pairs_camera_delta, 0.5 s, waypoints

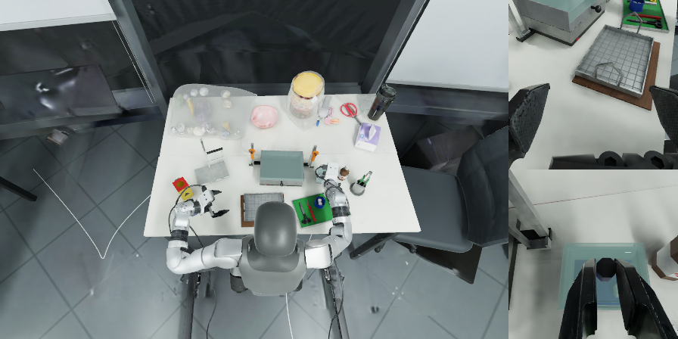R 333 16 1241, 12 -42 90, 99 13 -7, 15. L -130 133 1117, 83 -13 54, 41 80 -44, 84. Camera 1160, -1 -48 -88

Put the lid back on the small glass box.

R: position x=+1 y=+2 z=+1 rotation rx=-0.5 ry=+0.1 rz=+0.0 grip=+21 | L: position x=+0 y=+0 z=+0 grip=+1
